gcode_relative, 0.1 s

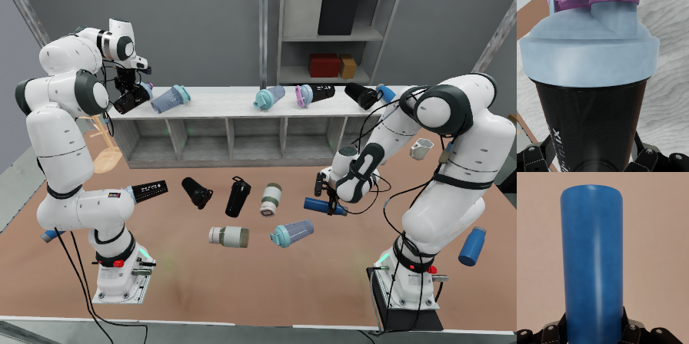R 274 -316 21, 0 0 -100, 97 -25 0, 52. L 643 650 370, -6 22 -97, -44 -88 -17, 77. Camera -441 -3 967, 71 2 -70, 2 -100 -1

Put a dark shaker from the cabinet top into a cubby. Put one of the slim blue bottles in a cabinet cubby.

T1 G91 G1 X0.2 Y0.4 Z10.7 A0.0 B0.0 C0.0 S11.2
T2 G91 G1 X-0.4 Y-0.4 Z10.2 A0.0 B0.0 C0.0 S36.8
